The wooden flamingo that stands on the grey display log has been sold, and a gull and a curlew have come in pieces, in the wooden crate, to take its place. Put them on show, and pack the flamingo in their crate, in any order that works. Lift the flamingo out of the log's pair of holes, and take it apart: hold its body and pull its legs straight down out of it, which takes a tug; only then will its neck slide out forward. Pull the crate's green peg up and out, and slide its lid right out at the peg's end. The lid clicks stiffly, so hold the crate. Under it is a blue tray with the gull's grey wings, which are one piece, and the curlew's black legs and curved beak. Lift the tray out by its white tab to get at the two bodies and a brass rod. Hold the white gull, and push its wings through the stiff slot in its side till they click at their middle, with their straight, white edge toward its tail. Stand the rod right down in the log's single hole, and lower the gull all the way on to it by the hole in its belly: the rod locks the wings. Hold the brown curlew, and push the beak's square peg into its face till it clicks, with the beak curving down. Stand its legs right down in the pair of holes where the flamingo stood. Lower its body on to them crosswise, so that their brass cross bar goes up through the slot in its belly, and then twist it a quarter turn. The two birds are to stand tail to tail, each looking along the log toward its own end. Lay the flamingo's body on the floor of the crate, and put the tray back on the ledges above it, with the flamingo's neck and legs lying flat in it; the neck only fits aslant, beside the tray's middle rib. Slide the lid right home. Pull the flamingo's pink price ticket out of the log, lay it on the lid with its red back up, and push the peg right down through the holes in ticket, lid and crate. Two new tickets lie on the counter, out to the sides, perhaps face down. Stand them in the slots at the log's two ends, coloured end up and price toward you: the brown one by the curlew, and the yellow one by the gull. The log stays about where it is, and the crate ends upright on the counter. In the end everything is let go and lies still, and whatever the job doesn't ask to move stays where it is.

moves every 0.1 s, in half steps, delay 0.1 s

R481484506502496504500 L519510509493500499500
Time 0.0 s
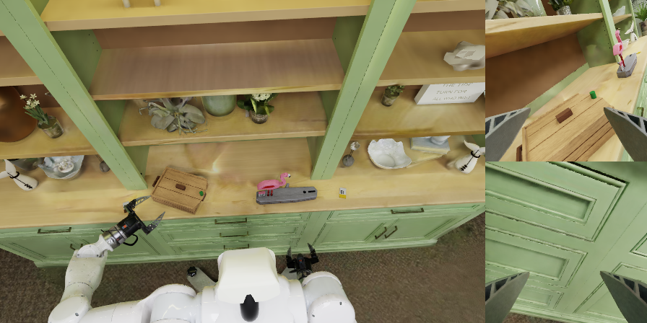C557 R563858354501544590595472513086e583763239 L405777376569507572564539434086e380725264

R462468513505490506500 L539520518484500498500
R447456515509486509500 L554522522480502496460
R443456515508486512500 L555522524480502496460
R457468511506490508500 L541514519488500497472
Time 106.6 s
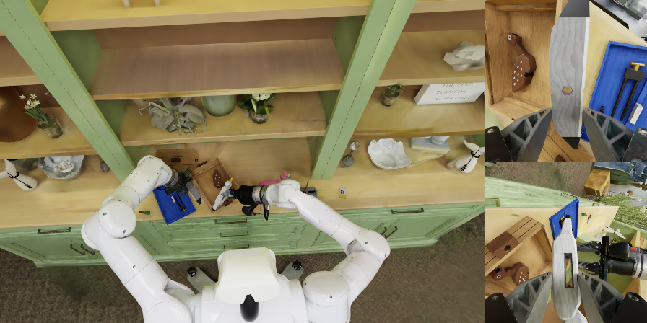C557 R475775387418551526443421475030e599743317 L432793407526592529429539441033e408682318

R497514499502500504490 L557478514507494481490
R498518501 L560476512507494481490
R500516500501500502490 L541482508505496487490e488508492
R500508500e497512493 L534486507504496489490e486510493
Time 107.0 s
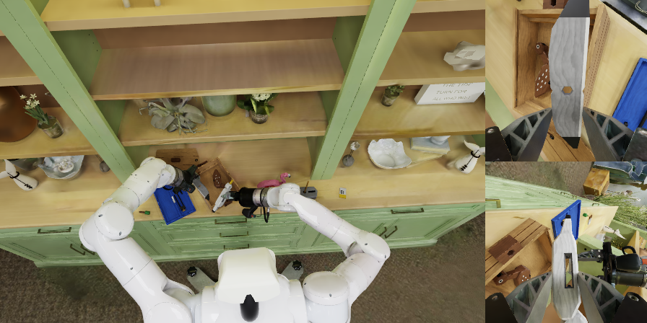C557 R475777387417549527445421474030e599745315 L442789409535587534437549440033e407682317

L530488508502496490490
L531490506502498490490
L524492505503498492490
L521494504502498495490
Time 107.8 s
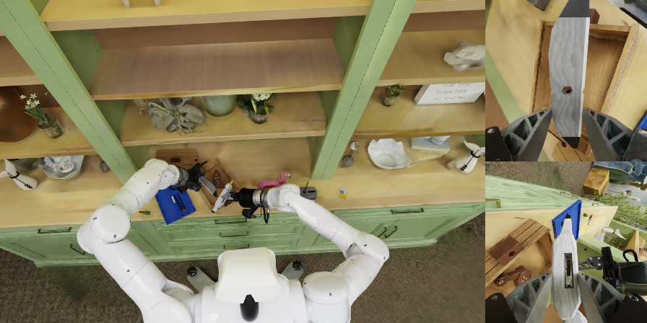C557 R475778386417549527445421474030e598746314 L450786410541583538443556439033e405683316

L517494503502500495490
L512494503
L505496502
L504498500
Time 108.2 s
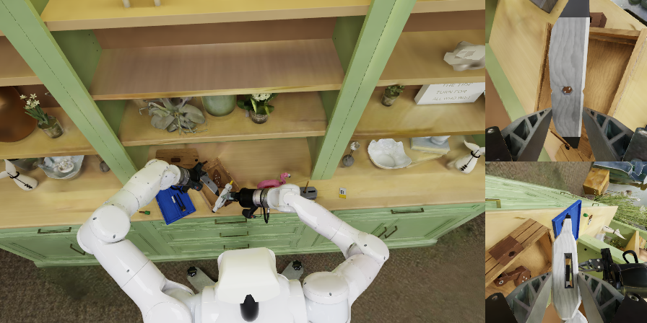C557 R475778386417549527445421474030e598746314 L451786411543582539445557439033e404683315

L504498500
L505498502
L503498503
L503498503
L503498503
L503498503
L503498501
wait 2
L501498497502498499490
L500500496504496498490
L498500495504496498490
L496502491503496497490
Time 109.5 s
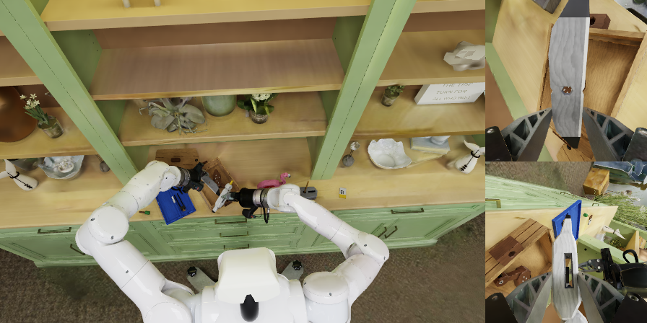C557 R475778386417549527445421474030e598746314 L452785410543580541447559440033e403683314

L499500492
L500502491
L503500492
L503500492
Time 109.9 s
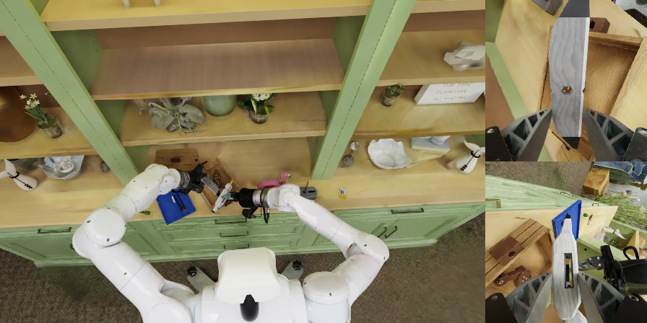C557 R475778386417549527445421474030e598746314 L453785409544579542448561440033e402683313

L503498492
L504498489
L508500488
L506500489
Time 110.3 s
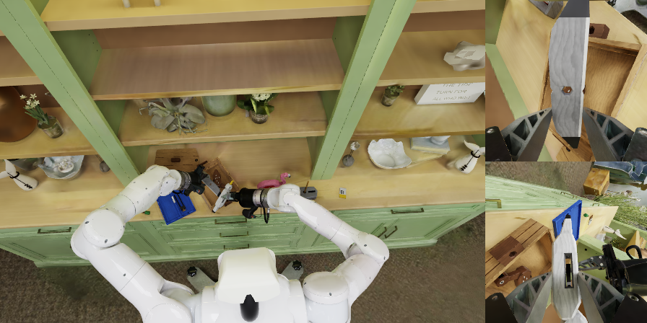C557 R475778387417549527445421474030e598746314 L454784407544579542448561440033e402682312

L503500492
L504500489
L504500489
L506500489
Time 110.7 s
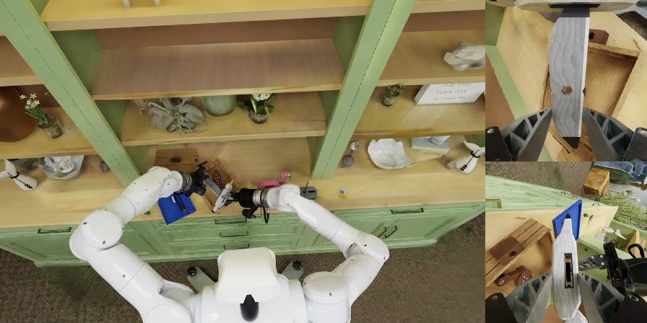C557 R475778387417549527445421474030e598746314 L455784406544579542448561440033e401681311

L504500489
L505500487
L504502489
L506500489
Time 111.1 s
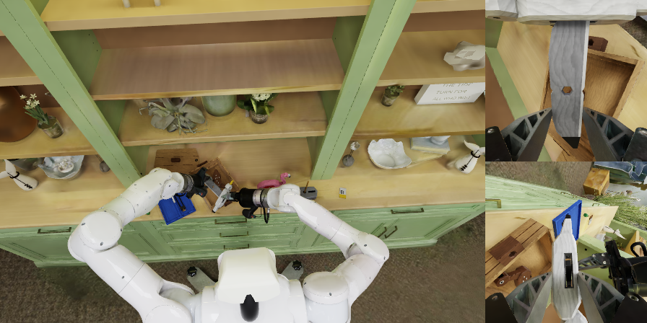C557 R475778387417549527445421474030e598746314 L457783404544579542448561440033e401681310

L507500486
L505500487
L502502490
L501502493
